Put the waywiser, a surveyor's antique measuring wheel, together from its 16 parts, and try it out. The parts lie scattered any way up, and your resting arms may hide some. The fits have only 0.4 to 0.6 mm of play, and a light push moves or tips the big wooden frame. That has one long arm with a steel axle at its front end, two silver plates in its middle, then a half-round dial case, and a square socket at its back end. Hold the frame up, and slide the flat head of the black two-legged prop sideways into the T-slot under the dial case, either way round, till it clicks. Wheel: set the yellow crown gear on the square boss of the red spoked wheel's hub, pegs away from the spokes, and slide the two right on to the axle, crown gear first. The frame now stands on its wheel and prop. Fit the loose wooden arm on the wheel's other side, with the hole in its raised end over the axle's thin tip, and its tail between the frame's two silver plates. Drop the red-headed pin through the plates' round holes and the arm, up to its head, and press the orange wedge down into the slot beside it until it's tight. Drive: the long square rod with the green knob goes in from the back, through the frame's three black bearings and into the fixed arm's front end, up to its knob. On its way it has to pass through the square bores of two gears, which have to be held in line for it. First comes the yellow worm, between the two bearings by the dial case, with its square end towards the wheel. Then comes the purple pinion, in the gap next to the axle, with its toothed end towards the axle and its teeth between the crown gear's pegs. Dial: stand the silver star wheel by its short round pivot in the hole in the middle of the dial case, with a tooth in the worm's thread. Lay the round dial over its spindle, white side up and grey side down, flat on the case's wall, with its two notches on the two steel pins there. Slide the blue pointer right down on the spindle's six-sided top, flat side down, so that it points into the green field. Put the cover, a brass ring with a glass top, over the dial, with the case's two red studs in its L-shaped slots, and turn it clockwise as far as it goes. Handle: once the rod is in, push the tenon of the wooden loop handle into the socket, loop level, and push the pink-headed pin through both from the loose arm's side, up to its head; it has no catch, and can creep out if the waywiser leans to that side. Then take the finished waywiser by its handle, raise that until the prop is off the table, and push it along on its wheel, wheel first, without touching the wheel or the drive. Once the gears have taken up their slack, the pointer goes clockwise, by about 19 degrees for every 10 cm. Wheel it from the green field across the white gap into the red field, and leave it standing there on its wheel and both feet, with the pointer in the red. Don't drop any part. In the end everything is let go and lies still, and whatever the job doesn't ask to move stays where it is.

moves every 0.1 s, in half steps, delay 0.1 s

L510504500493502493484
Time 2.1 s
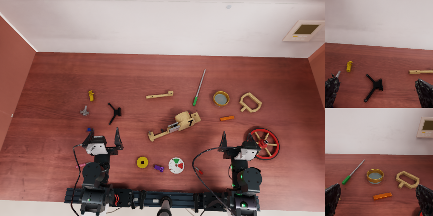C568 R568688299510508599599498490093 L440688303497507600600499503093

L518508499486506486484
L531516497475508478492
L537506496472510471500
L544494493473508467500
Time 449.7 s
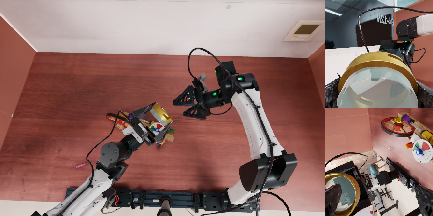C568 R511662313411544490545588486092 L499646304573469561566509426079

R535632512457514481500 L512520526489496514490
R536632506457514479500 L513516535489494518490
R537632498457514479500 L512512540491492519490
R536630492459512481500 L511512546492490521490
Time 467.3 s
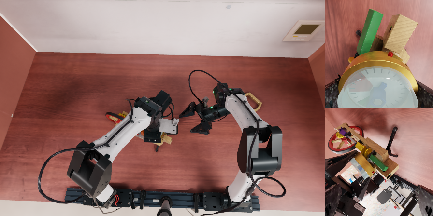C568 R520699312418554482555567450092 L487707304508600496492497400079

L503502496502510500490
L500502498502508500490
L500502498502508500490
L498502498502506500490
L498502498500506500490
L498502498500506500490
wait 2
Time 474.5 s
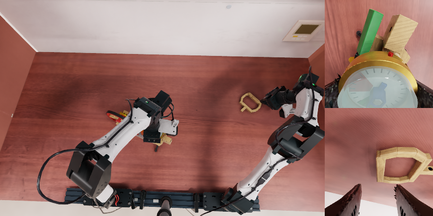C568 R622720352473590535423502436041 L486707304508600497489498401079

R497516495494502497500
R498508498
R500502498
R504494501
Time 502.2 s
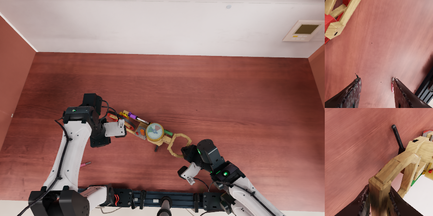C568 R521713288448574543433434534018 L434698293503600497522497402038

L427518464503498507500
L430520460503498507500
L430524458501496506500
L430526456501496506500
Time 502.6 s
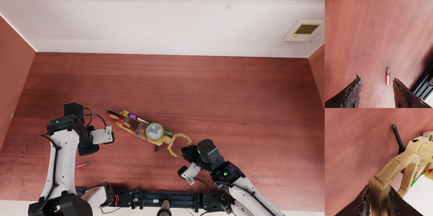C568 R521713288448574543433434534018 L424702286502600497528496404038

L432532458499496504500
L434538457498498502500
L438540459496498501500
L437544461494500501500
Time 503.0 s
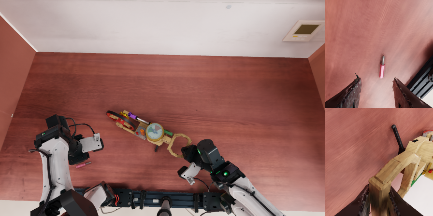C568 R521713288448574543433434534018 L413707279502600497537496407038

L443544466494500501500
L448540469
L458532475496502501500
L473522481
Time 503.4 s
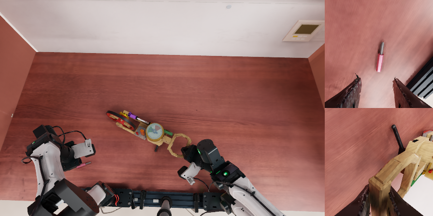C568 R521713288448574543433434534018 L404714274502600495541495409038

L484524487
L489526492500506500500
L489528492
L493526493500504498500
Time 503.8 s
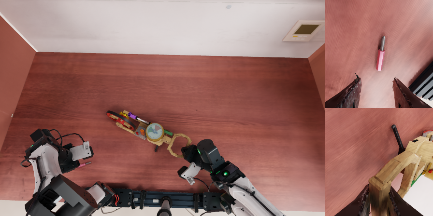C568 R521713288448574543433434534018 L401718273502600495540495409038

L495524495
L495522495502502498500
L494520497
L496520497
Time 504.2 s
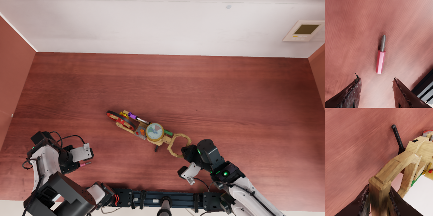C568 R521713288448574543433434534018 L400721272502600496540496408038

L500514500
L500510498
L500506500
L500504500
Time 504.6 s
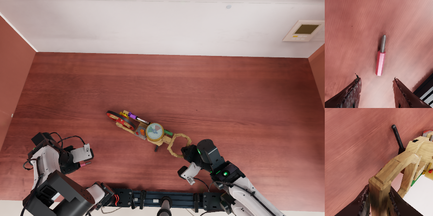C568 R521713288448574543433434534018 L400723272502600496540496408038

L500504500
L500504500
L500504500
hold
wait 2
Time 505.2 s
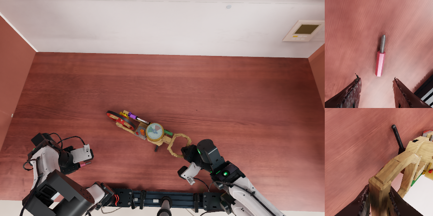C568 R521713288448574543433434534018 L400723272503600496539496408038

hold
L497516495
L493528493
L496524489
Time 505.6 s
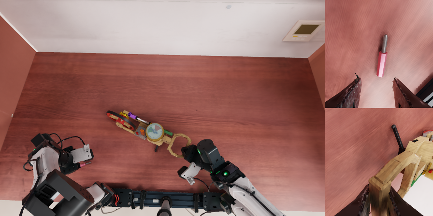C568 R521713288448574543433434534018 L399725272502600497540497408038

L499522492
L499520496500502502500
L501520496
L501514496
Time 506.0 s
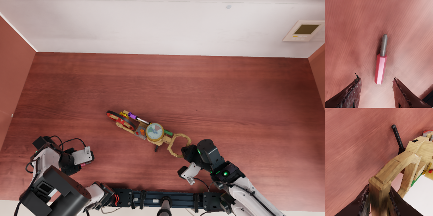C568 R521713288448574543433434534018 L399729271502600497539497408038

L499512496
L498514498
L501516496
L501516496
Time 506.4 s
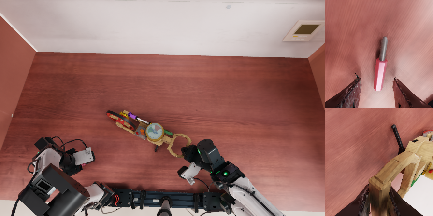C568 R521713288448574543433434534018 L399732271502600498539497408038

L501510496
L500504498
hold
hold
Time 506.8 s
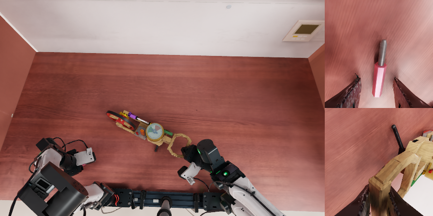C568 R521713288448574543433434534018 L399733271503600497539497408038

L498500498500500500462
L498500498500500500462
L498500498500500500487
L500500500500500500490
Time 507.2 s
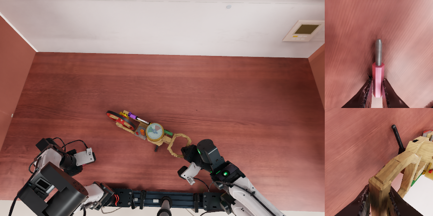C568 R521713288448574543433434534018 L399733270503600497539497408011

L500500500500500500490
L500500500500500500490
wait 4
L491486507503500505490
L483474515507500507490
L485448518507500507490
L486422522507498507490
L504406539511494510490
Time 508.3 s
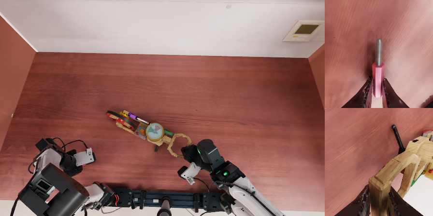C568 R521713288448574543433434534018 L400729269504600496539495408011

L523404555512490512490
L545420556513484508490
L554432554513476506490
L561442549513472504490
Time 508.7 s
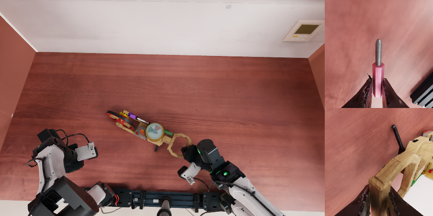C568 R521713288448574543433434534018 L408718275502600498539497408011

L540454541512474504490
L543452533512472504490
L554450527512472502490
L568442528514472502490
